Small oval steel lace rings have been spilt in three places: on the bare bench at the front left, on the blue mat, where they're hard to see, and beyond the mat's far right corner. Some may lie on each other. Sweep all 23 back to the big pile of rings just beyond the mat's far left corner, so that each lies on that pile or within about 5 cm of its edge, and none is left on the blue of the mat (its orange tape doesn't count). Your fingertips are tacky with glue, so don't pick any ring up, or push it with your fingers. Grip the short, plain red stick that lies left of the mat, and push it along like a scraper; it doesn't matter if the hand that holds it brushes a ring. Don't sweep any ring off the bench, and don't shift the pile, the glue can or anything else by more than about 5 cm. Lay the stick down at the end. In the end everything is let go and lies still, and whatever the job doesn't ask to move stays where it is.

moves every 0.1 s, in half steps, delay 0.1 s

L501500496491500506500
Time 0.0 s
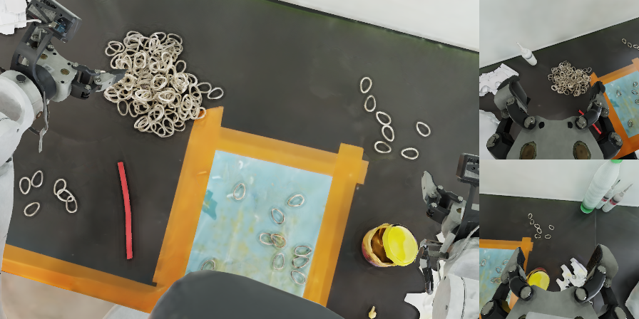C580 R583774295515560579598499483121e561766175 L443769343545558568583499445120e408760227

L501500489484498510500
L505492488479498514500
L506494484472500518500e460476558
L507490486472500520500e448466570
L502494485471500522500
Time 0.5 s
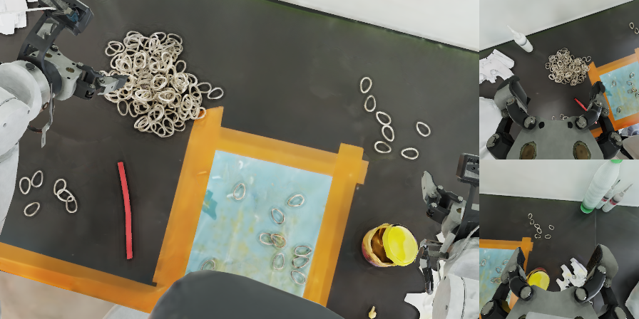C580 R583774295515560579598499483121e561766175 L443770338534578553585499447120e400753239

L506496484470500520500
L498498484471500524500
L493500483470500527460e413360593
L492500486469500525460e447360590
L491498488471498524460
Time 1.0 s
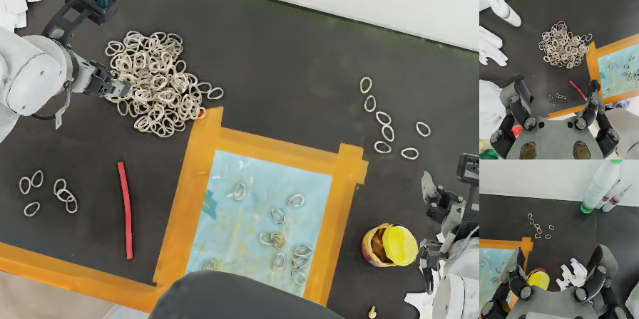C580 R583774295515560579598499483121e561766175 L445770332521593529585497448098e382730258

L493496489471498524460
L497492488471498522460
L492490492471498524470
L491492490471498524485
L493492489471496522495
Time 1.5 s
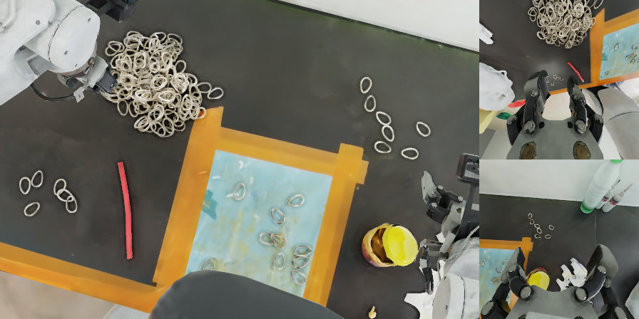C580 R583774295515560579598499483121e561766175 L445771326500600496586498450032e384702277

L497508474476488519500
L499526459482480517500
L501526465488486509500
L503530466499486502500
L509540454506478498500e480496487
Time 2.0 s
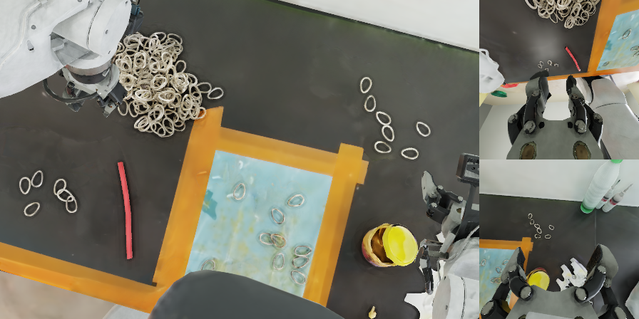C580 R583774295515560579598499483121e561766175 L445775318492598483593501463031e390693283

L507548440503478497500e477498483
L502546444506480498500
L506546443508478498500
L508546442506478498500
L508544444508478498500
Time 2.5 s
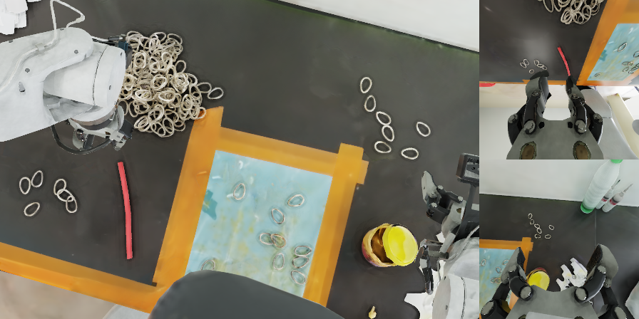C580 R583774295515560579598499483121e561766175 L447786306497599488598501482031e385694280

L508548442508478500500
L508546442506480500500
L498546453509482504500
L498550459509482504500
L500552454507484502500
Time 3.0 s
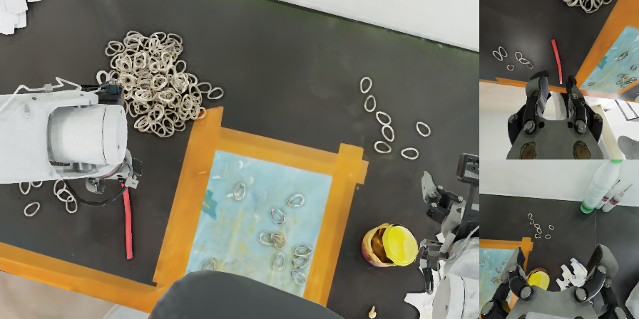C580 R583774295515560579598499483121e561766175 L450799293500600498600500505031e385693280

L500536463502490501500
L501532473500496500500
L503534487502496499500e521504515
L500534485e526498520
L495528495
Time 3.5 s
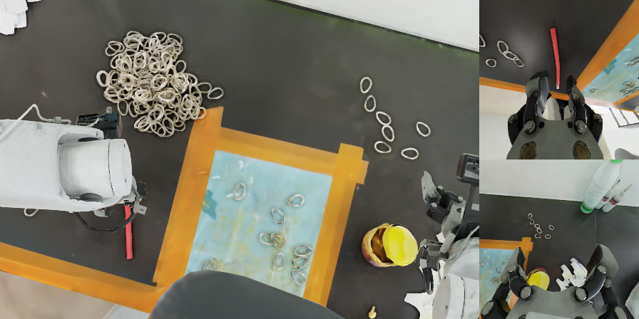C580 R583774295515560579598499483121e561766175 L450809287500600500599500511031e388696282

L499522498501498502500
L498520494
L500516494500498500500e523490515
L501514496e525484518
L496514499
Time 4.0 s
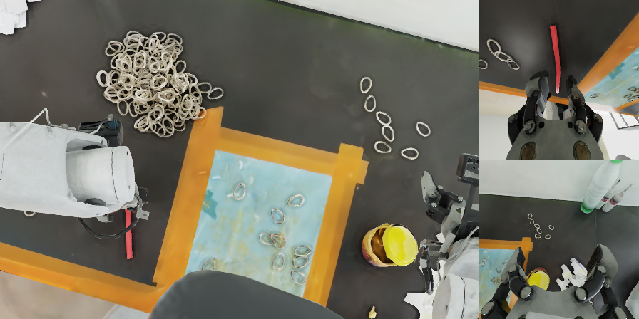C580 R583774295515560579598499483121e561766175 L451813286500600500599500513031e392696285

L498514499502498501500
L499510498
L501504496e517488510
Le515486510
hold
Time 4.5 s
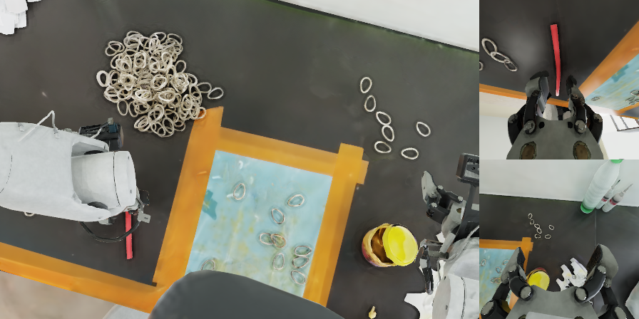C580 R583774295515560579598499483121e561766175 L450815286499600501599501514031e395695286

hold
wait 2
L500502494
L501504489500502500500
L501508489
L500512494e524492512
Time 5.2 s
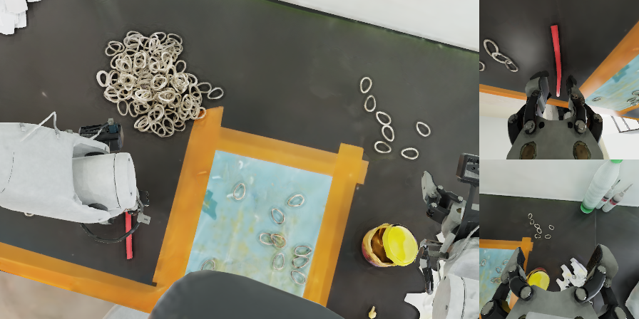C580 R583774295515560579598499483121e561766175 L450815285499600502599501513031e395695287

L499512498e527488516
L497508503
L499508502
L500508500
L498508499
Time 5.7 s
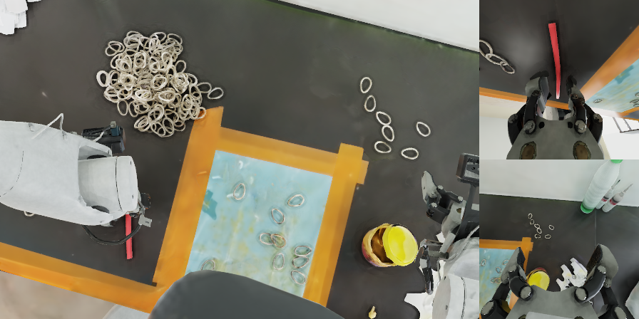C580 R583774295515560579598499483121e561766175 L451818285499600501599501513031e400694289

L498508499e519492509
L499510498e521492511
L499508504
L499508502
L498508499
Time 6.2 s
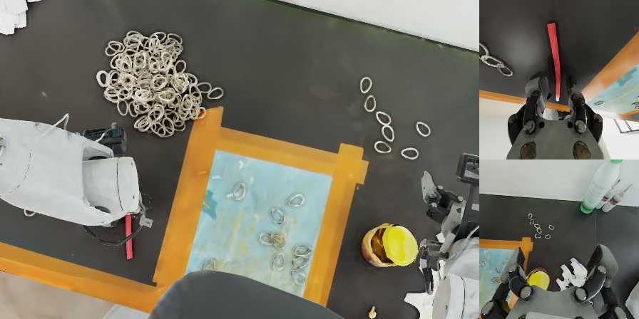C580 R583774295515560579598499483121e561766175 L451820285499600501599500513031e402694290

L498508499
L498508501
L500510500
L499510498
L500500500
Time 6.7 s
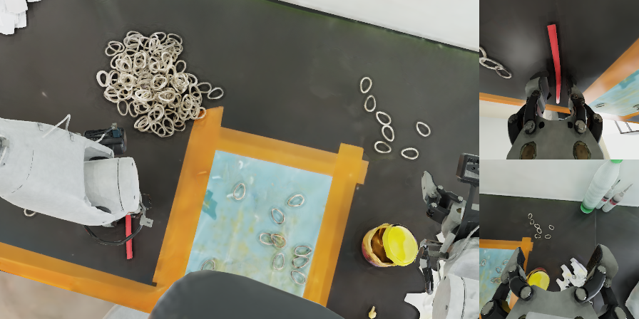C580 R583774295515560579598499483121e561766175 L451821285499600501599501513031e403694290

hold
L500500500
L500498500
L498496501
L498496501
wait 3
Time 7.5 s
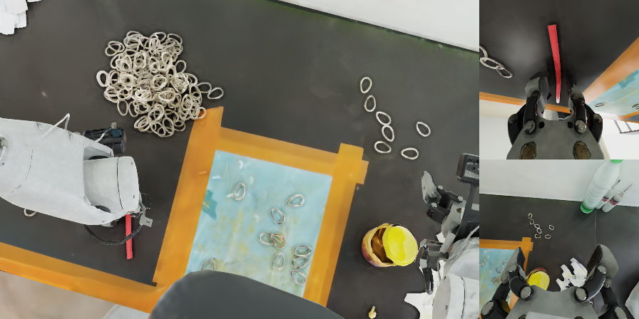C580 R583774295515560579598499483121e561766175 L450821285499600501599501513031e402694290

hold
L499496498
L499492496
L499494498500500500495
L500498500500500500495
L500500500500500500495
L498500501500500500495
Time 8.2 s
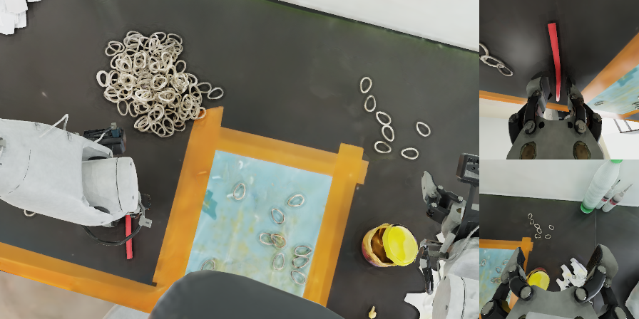C580 R583774295515560579598499483121e561766175 L451820285500600501599500513026e402693290

L498500499500500500495
L500500500500500500495
L502500499500500500495
L500500500500500500495
L500500500500500500495
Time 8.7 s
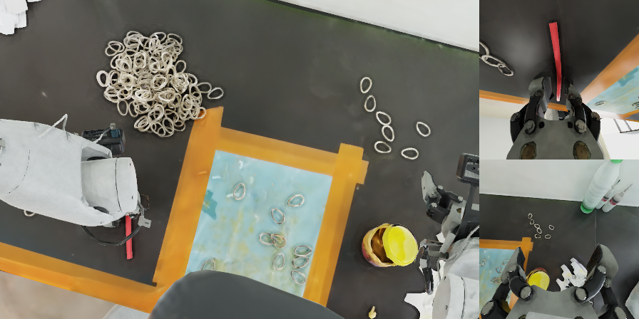C580 R583774295515560579598499483121e561766175 L450820284499600501599500513018e402693290

L500500500500500500495
L500500500500500500495
L500500500500500500495
L500500500500500500495
L500500500500500500495
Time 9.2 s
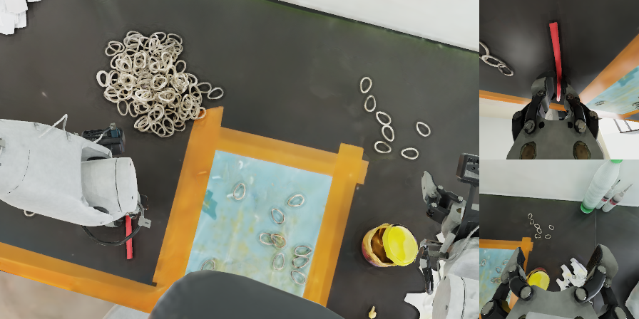C580 R583774295515560579598499483121e561766175 L450820285499600501599500513008e401693290

L500500500500500500495
L500500500500500500495
L500500500500500500495
L489478499500492500508
L477456498500484500500
L459456494500472500500
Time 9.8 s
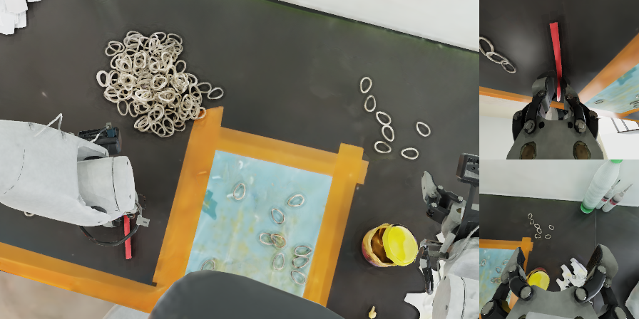C580 R583774295515560579598499483121e561766175 L449817284499600501599501517008e399692288

L444466492500464500500
L435484490500462500500
L435494490500462500500e442490453
L437500488500462500500e446494450
L435500490500462500500
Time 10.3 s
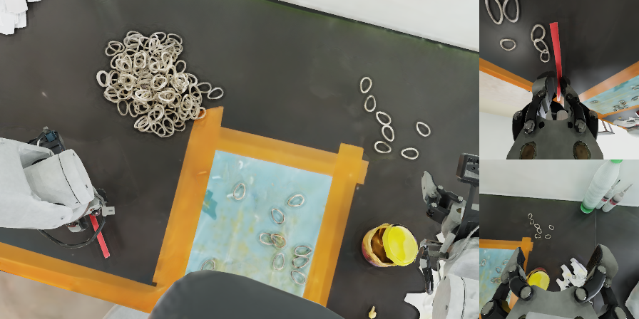C580 R583774295515560579598499483121e561766175 L432811282498600501587501550008e380688275

L433500489499468498500
L431498489499474498500
L435498488500478500500
L437502490500488500500
L437504490
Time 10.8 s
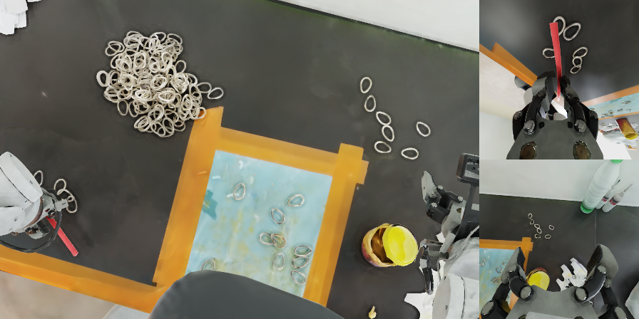C580 R583774295515560579598499483121e561766175 L415811279499600501575500566008e367690256

L440504491
L453504494500494500500
L470514497
L479522499
L482524494
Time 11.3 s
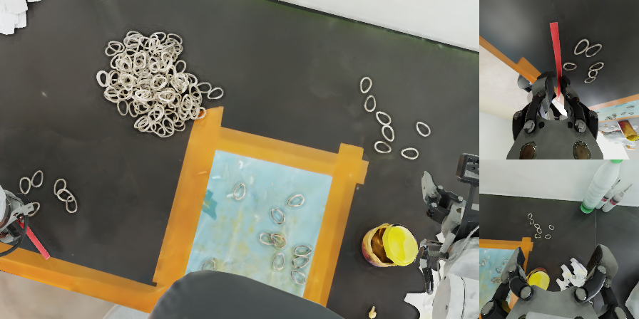C580 R583774295515560579598499483121e561766175 L405814278499600501574500568008e361694242

L486520493
L488516493
L490512494
L495512497
L498514501
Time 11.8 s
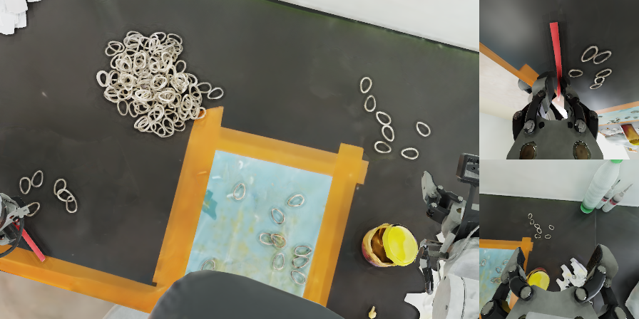C580 R583774295515560579598499483121e561766175 L403818278499600501573500568008e362693246

L498512499
L497508497
L499508498
L498506501
L497502497e498504494
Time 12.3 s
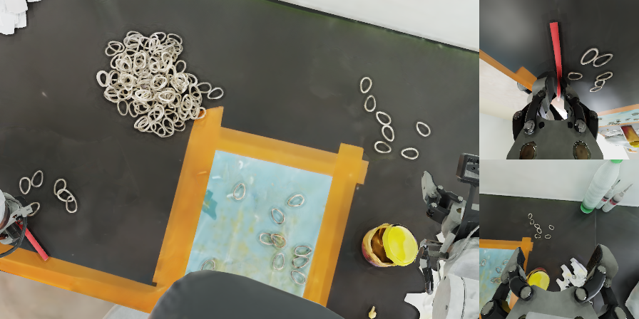C580 R583774295515560579598499483121e561766175 L403820278499600501574500568008e364692252

L497502497e496506491
hold
hold
hold
hold
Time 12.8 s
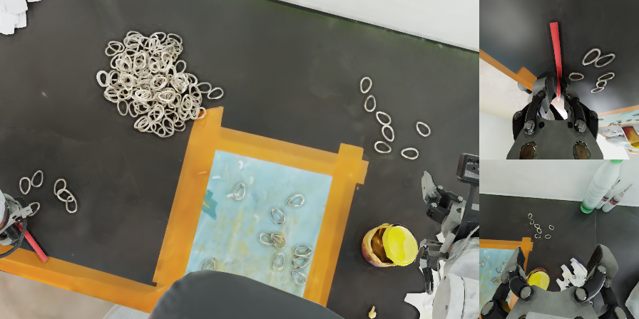C580 R583774295515560579598499483121e561766175 L403820278499600500574501568008e364692252

hold
hold
hold
hold
L505498505500496500500
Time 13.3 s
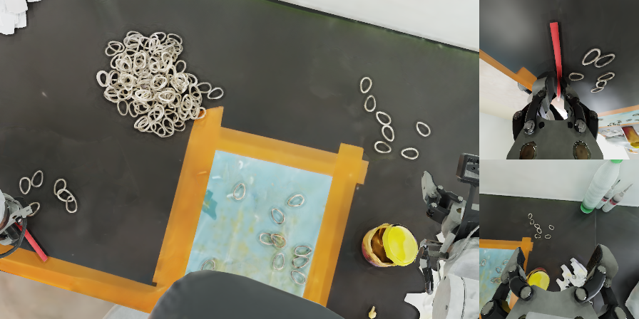C580 R583774295515560579598499483121e561766175 L403820278499600500574501568008e365692253

L511498511500494500500
L520498522500492500500
L524500527500490500500
L527500532502490499500
L530500536502492499500
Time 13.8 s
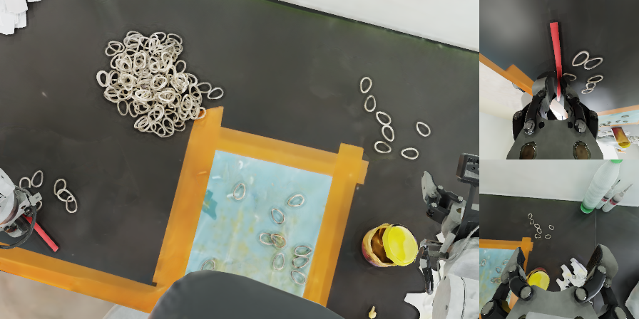C580 R583774295515560579598499483121e561766175 L407820282499600500568501574008e367691258

L532500537500494500500
L533500539500494500500
L533500539
L531500537502498499500
L531500539
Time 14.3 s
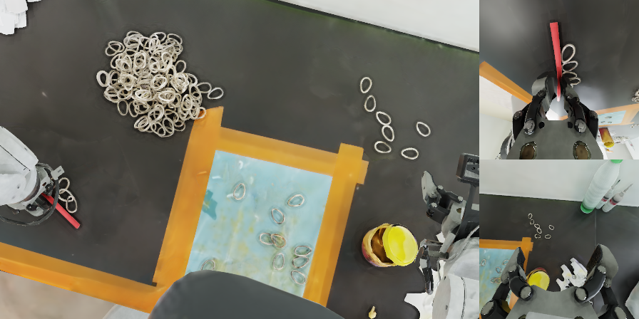C580 R583774295515560579598499483121e561766175 L416820292499600500563500578008e375692269

L531500539501498502500
L533500539e523512525
L531500537e520512522
L531500537
L533500539
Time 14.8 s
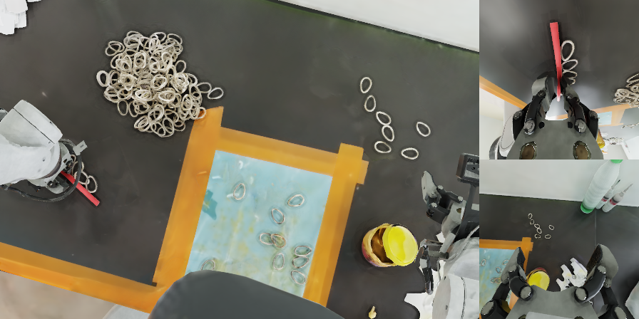C580 R583774295515560579598499483121e561766175 L423820302498600500562501578008e382693277

L533500539
L532500537500502500500
L532500537500504500500
L532500537
L532500537500504500500
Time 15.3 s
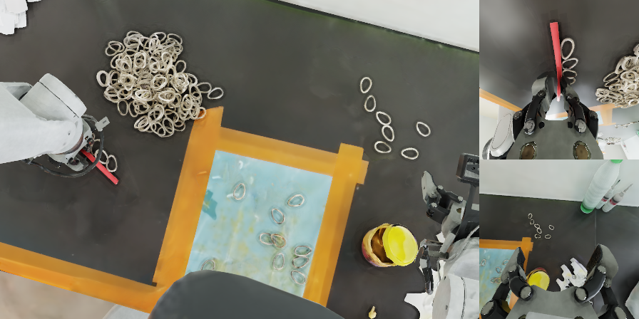C580 R583774295515560579598499483121e561766175 L431820311498600500564501577008e390694283

L532500537
L532500535500504500500
L532500535
L529500532500504500500
L526500528
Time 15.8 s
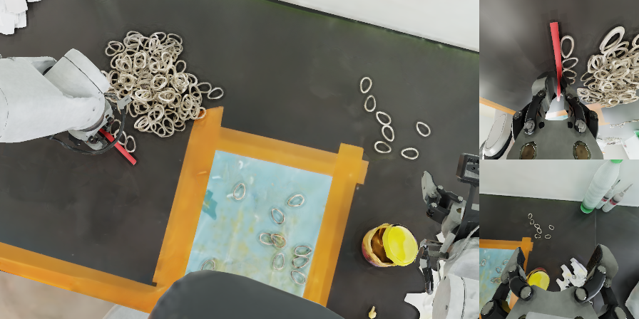C580 R583774295515560579598499483121e561766175 L439820320499600500566501575008e397696288

L520500520
L514500513
L501498496
L490494486
L484468479e475468490
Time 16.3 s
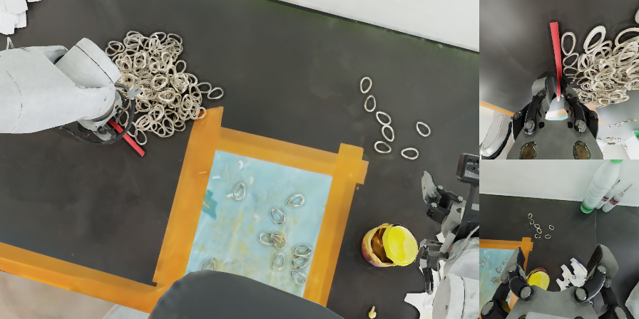C580 R583774295515560579598499483121e561766175 L441819322498600500567501575008e400696289

L482446478e464452483
L491460488
L499486496
hold
hold
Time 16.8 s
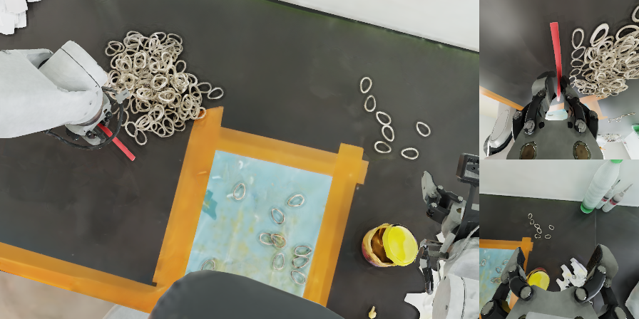C580 R583774295515560579598499483121e561766175 L438812319499600501567501575008e396690287

hold
L525498485500508500500
L549498475500514500500
L566498466499516498500
L570498467499516498500
L569500465499516498500
L549500475499512498500
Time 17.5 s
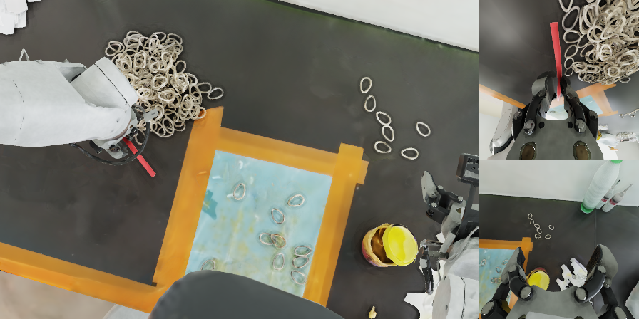C580 R583774295515560579598499483121e561766175 L450812313498600501575501566008e401690290

L549500475500512500500
L558500470500514500500e546498517
L571500463498516499500
L546500478500512500500
L548498477500512500500
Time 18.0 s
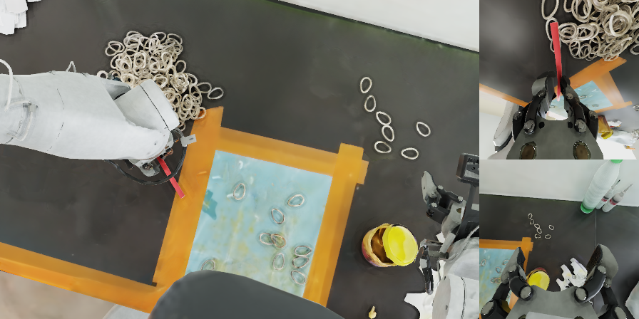C580 R583774295515560579598499483121e561766175 L464812306499600501582501557008e411691293

L560500468500514500500
L571500463499516498500
L549500473499512498500
L547500475500512500500
L558500470500514500500e557500506
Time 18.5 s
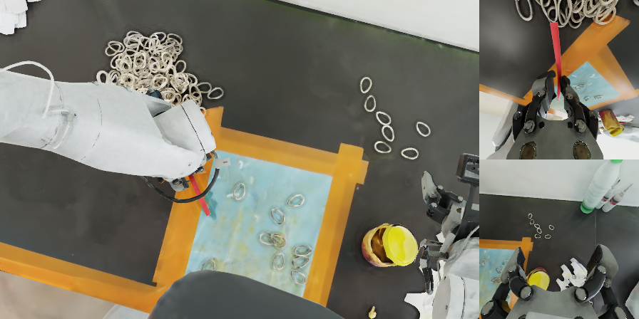C580 R583774295515560579598499483121e561766175 L478812299498600501588501547008e423692295

L569500465499516498500e565500504
L546498480500512500500
L546498480500510500500
L559498474500512500500
L569498465500516500500
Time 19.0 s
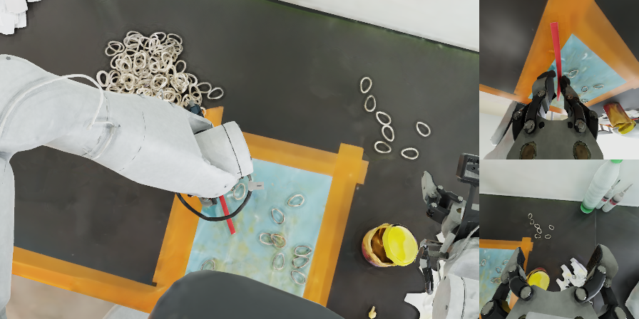C580 R583774295515560579598499483121e561766175 L493811292499600501593501536008e435693296

L550500477500512500500
L550500477499512498500
L557500473500514500500e561496488
L569500463499516498500e572496483
L546500480502510499500
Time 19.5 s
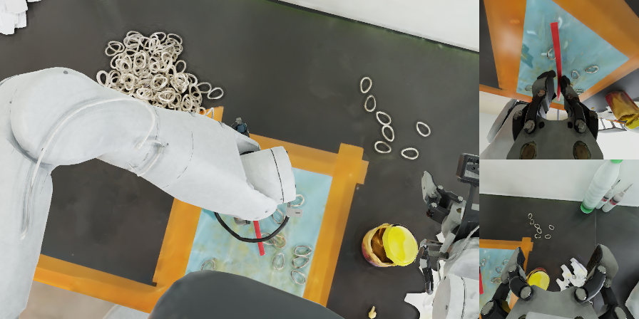C580 R583774295515560579598499483121e561766175 L506811285499600500597501525008e448694294

L545500482502510499500
L559498474500514500500
L569498465499516498500e567500472
L550500477499510498500e554492476
L547502481502512499500
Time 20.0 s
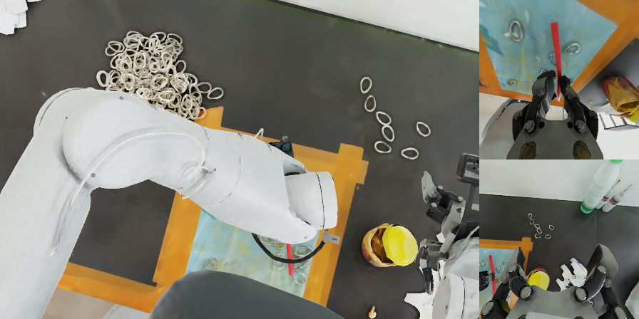C580 R583774295515560579598499483121e561766175 L519811278499600500599501514008e461695289

L556504479502516501500
L567504466500518500500
L549502475499510498500
L533522483499512498500
L529544486500520500500
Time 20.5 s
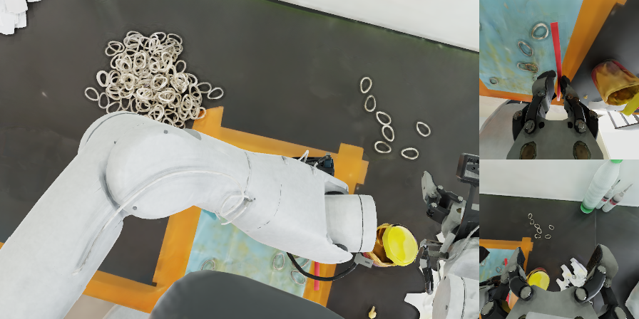C580 R583774295515560579598499483121e561766175 L533813273500600501600500500008e473698282

L513542488501512502500
L501528496
L490514503500506500500
L485506500499512498500
L471502501500518500500
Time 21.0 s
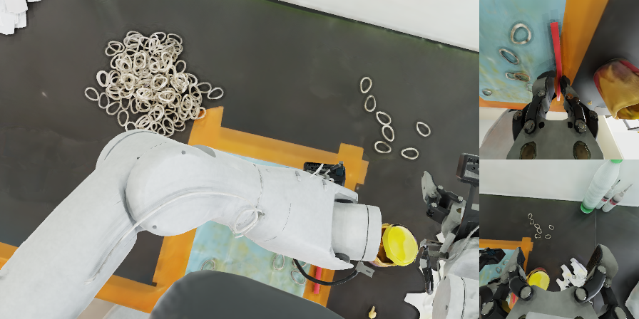C580 R583774295515560579598499483121e561766175 L533819271500600501600500490008e475701280

L465500507500524500500
L459500511500530500500
L454500514501532502500
L451500517501532502500
L451500519500534500500
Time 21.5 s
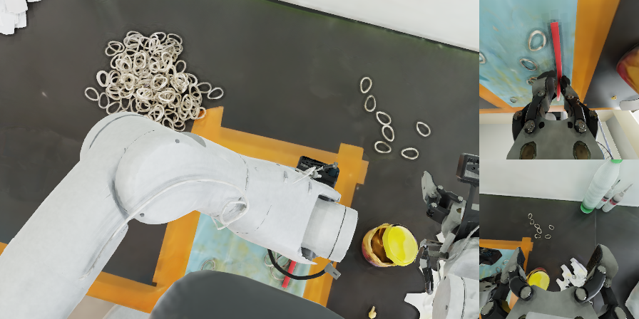C580 R583774295515560579598499483121e561766175 L524819273500600501594500467008e472696283

L452500523500534500500e474484519
L453500527501532502500e470488520
L457500526500528500500
L459500525500528500500
L459500532501526502500
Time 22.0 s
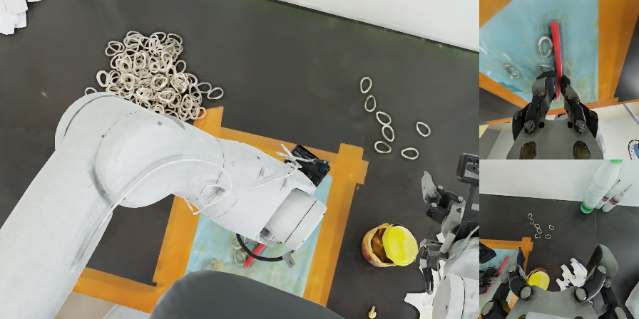C580 R583774295515560579598499483121e561766175 L514819279501600501580500440008e467692286

L460500535501522502500e474492513
L460500537501520502500e469494516
L465502532500518500500
L467502531500518500500
L465500538500516500500
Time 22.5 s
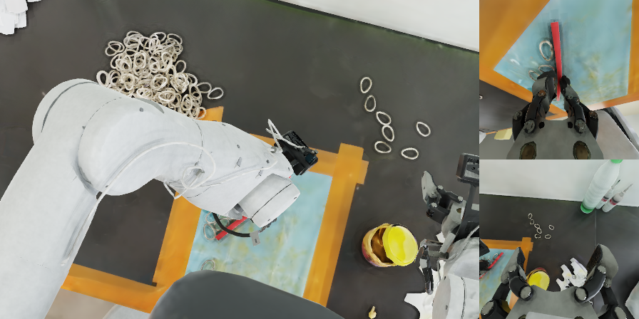C580 R583774295515560579598499483121e561766175 L505819288501600501566500425008e462689289

L464500543501514502500
L466502542501512502500
L468502544502510499500
L467500546502508499500e474500511
L467500546501506502500e472504512
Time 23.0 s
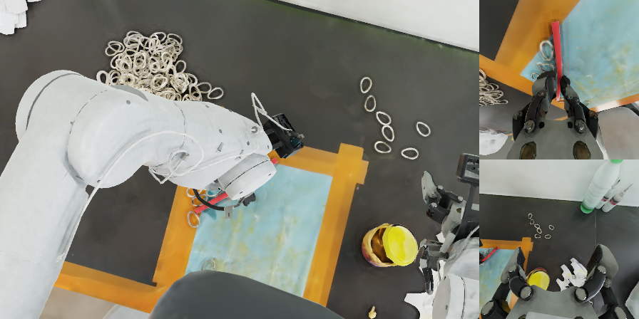C580 R583774295515560579598499483121e561766175 L496819299501600501555501417008e458686290

L472502543500504500500
L475502540
L471502541500502500500
L472502543
L472502543
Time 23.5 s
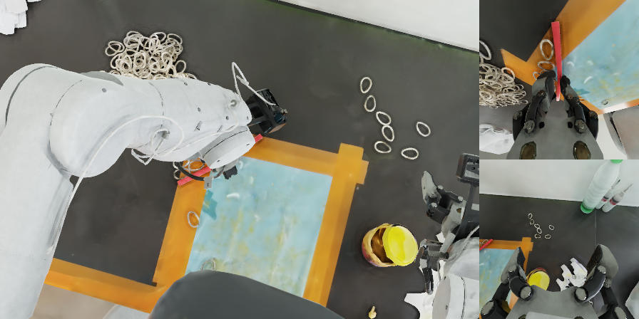C580 R583774295515560579598499483121e561766175 L489819310501600501553500415008e453687293

L474502542501494502500
L471502541501490502500
L476502535500488500500e471512508
L477502529500488500500e471514508
L486502518499490498500
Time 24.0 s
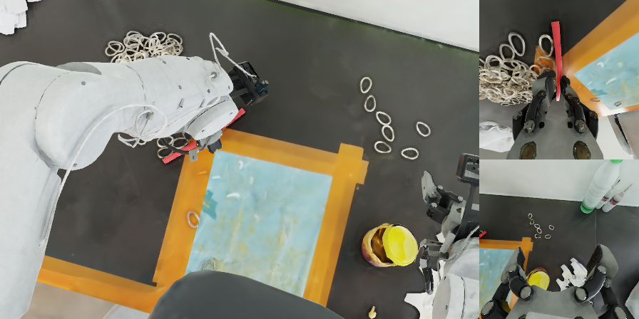C580 R583774295515560579598499483121e561766175 L482819319500600501560501420008e448689294

L491502513499492498500
L503498497
L513494486
L521470476
L524446475
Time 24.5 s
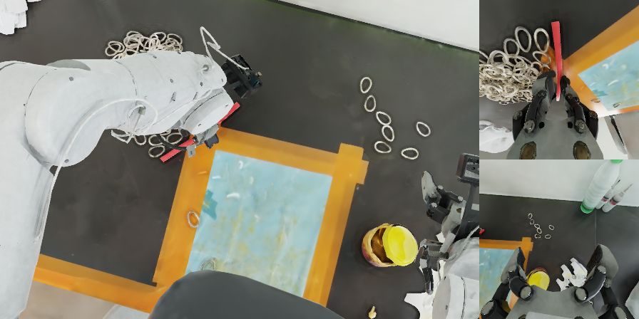C580 R583774295515560579598499483121e561766175 L482817318500600501563501422008e446688294

L519460485
L507486496
hold
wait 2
L504500476
L506498453500502500500
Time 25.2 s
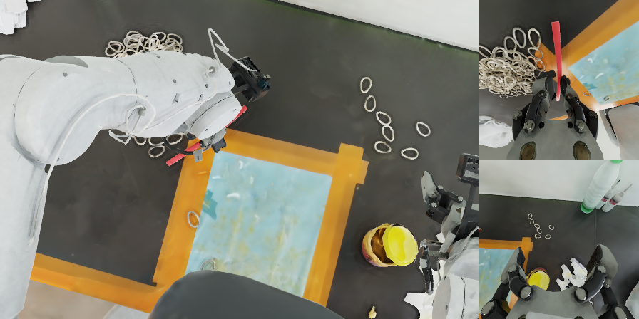C580 R583774295515560579598499483121e561766175 L485812316501600502562501422008e446683294

L512496435498506501500
L514496428498506501500
L515498430500506500500
L513498430500506500500e494500502
L512496429499506498500e492504502
